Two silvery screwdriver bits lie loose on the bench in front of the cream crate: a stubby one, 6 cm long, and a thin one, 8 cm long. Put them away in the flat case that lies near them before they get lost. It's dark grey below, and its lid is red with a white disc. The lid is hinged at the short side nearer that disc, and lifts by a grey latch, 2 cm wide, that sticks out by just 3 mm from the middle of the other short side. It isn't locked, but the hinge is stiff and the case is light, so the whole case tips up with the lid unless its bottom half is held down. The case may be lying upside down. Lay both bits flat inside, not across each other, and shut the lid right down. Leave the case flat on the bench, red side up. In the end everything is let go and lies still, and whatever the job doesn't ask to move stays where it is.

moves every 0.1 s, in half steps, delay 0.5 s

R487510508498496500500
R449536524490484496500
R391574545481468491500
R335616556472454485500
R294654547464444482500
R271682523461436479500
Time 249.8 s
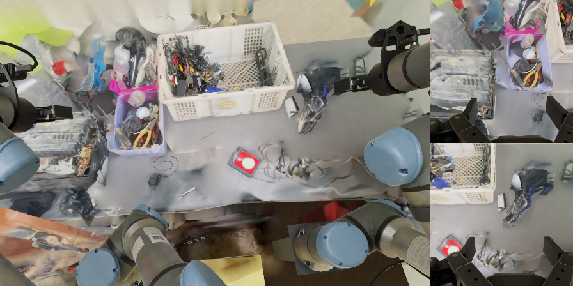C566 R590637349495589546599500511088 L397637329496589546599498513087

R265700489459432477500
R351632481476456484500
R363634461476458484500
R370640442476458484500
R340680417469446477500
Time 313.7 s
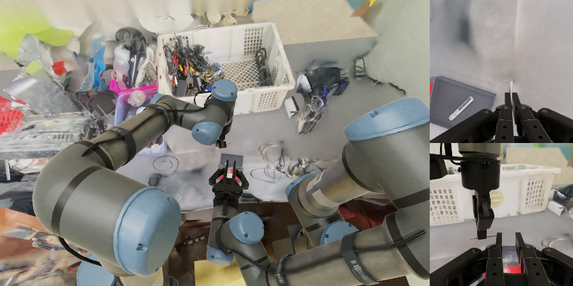C566 R513704322513528595599499487020 L502726349493599489482509598004

L503500496498506502496
L512502492493520503496
L523506482486538502496
L533510473478556500496
L538510466472566499496
L541508462470572499496
L539508462470570499496
L534506465472564497496
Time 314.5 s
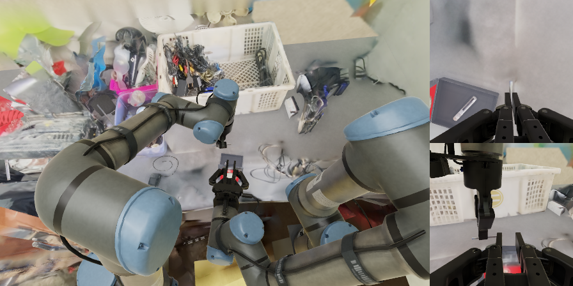C566 R513704322513528595599499487020 L503726347490599486492513599004

L525504470476550496496
L515502480484532497496
L508502489492514499496
L503502496
hold
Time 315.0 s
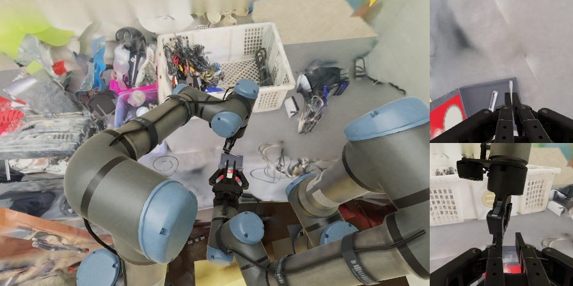C566 R513704322513528595599499487020 L512727339480594472542534584004

hold
hold
L498512498
L497524493
L497530493
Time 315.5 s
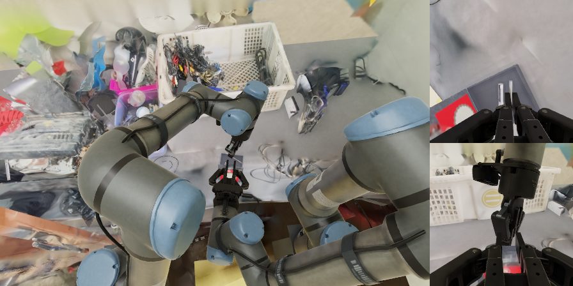C566 R513704322513528595599499487020 L514728337477592468554539575004

L497528493
L499522494
L497518493
L499512496
L498510498
L500506500
L500504498
L500502500500500500514
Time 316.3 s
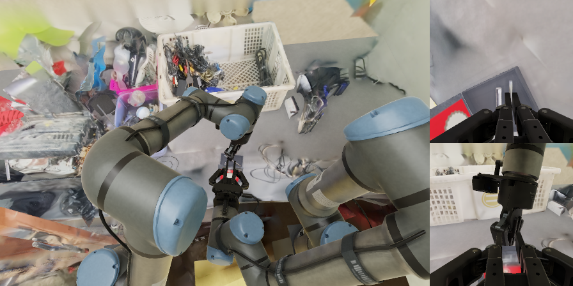C566 R513704322513528595599499487020 L513733336477592468554539575004

L500502500500500500508
L500502500500500500508
hold
hold
hold
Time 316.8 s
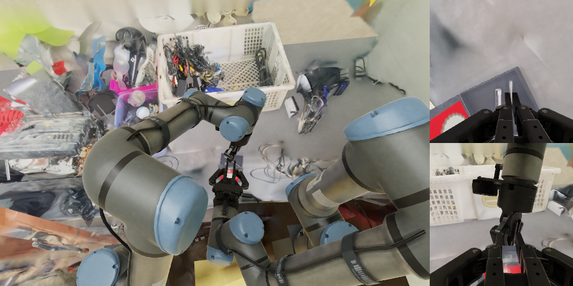C566 R513704322513528595599499487020 L513734335477592468554539575004

hold
hold
hold
hold
L502484502
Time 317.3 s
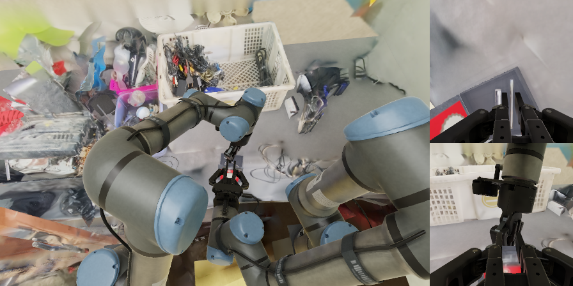C566 R513704322513528595599499487020 L513734335477592468554539575011

L503470505
L507450509
L510444514
L515432521500500500514
L518424525500500500514
L515446519500500500514
L507474509
L502496500
L502496502
L502496502
